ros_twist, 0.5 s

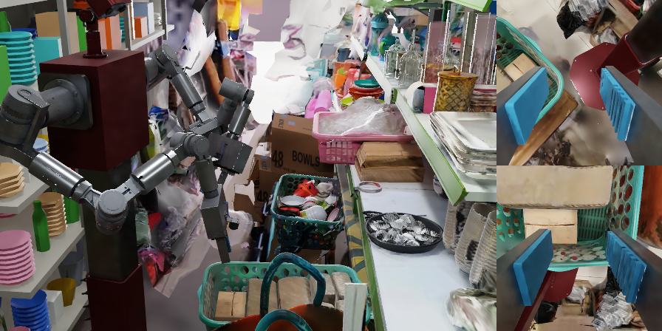R 416 -165 65, 19 5 -98, 27 -96 0, 41. L 298 38 144, -26 -46 -85, -88 48 1, 41. Base. Camera 858 -1421 792, -27 90 -34, 96 29 0

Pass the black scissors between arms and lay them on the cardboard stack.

right_twist: {linear: {x: 0.000, y: 0.000, z: 0.000}, angular: {x: 0.00, y: 0.00, z: 0.00}}
right_gripper: {position: 0.040}
left_twist: {linear: {x: 0.000, y: 0.000, z: 0.000}, angular: {x: 0.00, y: 0.00, z: 0.00}}
left_gripper: {position: 0.040}
cmd_vel: {linear: {x: -0.002, y: 0.049}, angular: {z: 0.014}}
